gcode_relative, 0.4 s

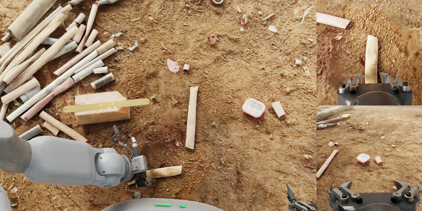R 289 -354 215, 77 18 -61, 23 -97 1, 97. L 301 71 4, 13 -39 -91, -95 -30 0, 41. Camera 125 35 1239, 32 3 -95, 11 -99 0

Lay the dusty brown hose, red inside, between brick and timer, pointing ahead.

T2 G91 G1 X0.8 Y-0.4 Z0.2 A0.0 B0.0 C-0.2 S0.0
